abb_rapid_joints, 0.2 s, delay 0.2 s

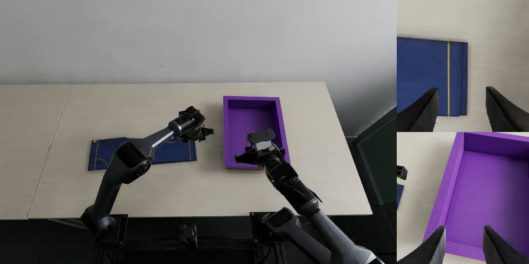R joints 28 52 -36 -20 41 30, 239 -228 237, 69 11 -71, 15 -99 0, 35. L joints -45 130 -108 6 68 -53, 353 -16 82, 12 2 -99, 11 -99 -1, 44. Camera -102 -39 968, 49 0 -87, 0 -100 -1
T_ROB_R: MoveAbsJ [27.6,52.0,-36.5,-20.4,40.6,30.4], vmax, fine, tool0;
T_ROB_R: g_MoveTo 34.8;
T_ROB_L: MoveAbsJ [-45.2,130.2,-107.8,5.6,68.3,-52.7], vmax, fine, tool0;
T_ROB_L: g_MoveTo 44.2;

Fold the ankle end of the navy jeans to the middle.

T_ROB_R: g_MoveTo 36.0;
T_ROB_L: MoveAbsJ [-39.7,138.6,-111.4,-0.3,68.2,-45.6], vmax, fine, tool0;
T_ROB_L: g_MoveTo 43.8;
